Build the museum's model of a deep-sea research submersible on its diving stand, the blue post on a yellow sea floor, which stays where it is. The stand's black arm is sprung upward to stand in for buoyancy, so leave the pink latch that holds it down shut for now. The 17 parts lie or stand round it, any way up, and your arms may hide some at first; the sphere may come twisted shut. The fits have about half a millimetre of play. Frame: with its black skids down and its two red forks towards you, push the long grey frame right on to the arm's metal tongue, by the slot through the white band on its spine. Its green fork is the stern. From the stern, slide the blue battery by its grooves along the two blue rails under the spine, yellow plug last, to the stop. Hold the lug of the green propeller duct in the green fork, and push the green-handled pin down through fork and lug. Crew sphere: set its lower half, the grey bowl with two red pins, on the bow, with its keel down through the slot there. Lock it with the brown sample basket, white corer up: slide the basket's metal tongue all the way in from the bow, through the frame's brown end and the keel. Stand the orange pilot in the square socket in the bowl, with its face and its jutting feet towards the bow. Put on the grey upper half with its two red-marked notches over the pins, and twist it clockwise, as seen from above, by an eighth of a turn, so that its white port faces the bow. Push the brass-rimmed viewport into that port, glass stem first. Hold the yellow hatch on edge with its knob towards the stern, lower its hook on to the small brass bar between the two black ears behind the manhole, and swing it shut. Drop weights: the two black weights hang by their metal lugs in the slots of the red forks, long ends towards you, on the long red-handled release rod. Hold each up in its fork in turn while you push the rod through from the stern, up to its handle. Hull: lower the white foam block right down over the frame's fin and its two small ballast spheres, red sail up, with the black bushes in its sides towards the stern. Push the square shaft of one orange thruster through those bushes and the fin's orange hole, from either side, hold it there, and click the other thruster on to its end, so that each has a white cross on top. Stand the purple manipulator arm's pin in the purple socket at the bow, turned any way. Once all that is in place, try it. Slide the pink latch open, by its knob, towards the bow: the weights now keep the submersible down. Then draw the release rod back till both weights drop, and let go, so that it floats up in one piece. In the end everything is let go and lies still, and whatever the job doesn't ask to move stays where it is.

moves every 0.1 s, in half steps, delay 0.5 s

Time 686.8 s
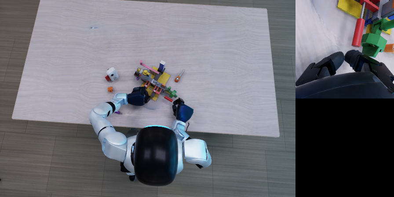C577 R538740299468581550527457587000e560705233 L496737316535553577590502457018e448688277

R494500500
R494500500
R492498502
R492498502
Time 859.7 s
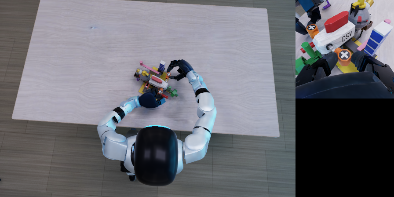C577 R530724338422558475469499595022e560682282 L518726307562559552578447467000e454700267

R508504498
R506504498
R508504500
R510504499
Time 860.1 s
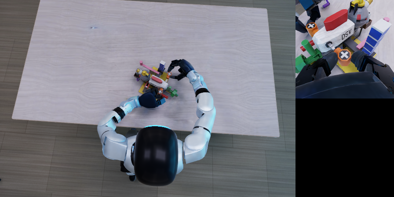C577 R530724338422558476469499595022e560682282 L518726307562559552578447467000e454700267

R510504501
R508504500
R510504501
R510504501
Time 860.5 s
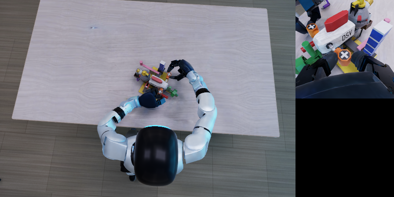C577 R530723337422558476469499595022e561681282 L518726307562559552578447467000e454700267

R510504501
R508504502
R508504502
R510504501
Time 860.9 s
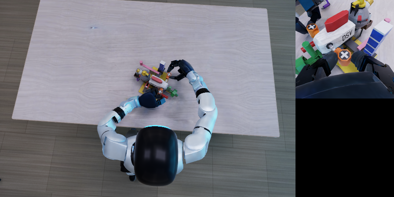C577 R530723337422558476469499595022e561681282 L518726307562559552578447467000e454700267

R508504500
R508504500
R510504501
R510504501
R510504501
R510504501
R510504501
R510504501
R510504501
R512504501
R512504501
R512504501
R510504501
R510504501
R510504501
R514504505
R521504509
R521504509
R514500505
R508500502
R504500498
R506502500
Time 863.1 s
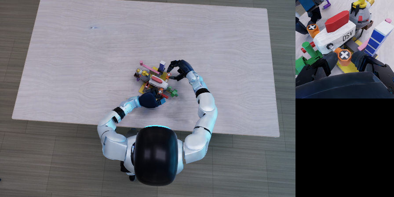C577 R530724337423558475469500595022e561681282 L518726307562559552578447467000e454700267

R508502498
R506504498
R508504498
R508506500
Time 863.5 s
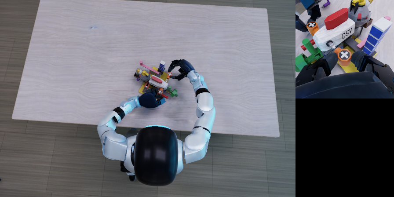C577 R531724338423559475469499595022e560682282 L518726307562559552578447467000e454700267

R512504501
R512504501
R510504501
R510504501
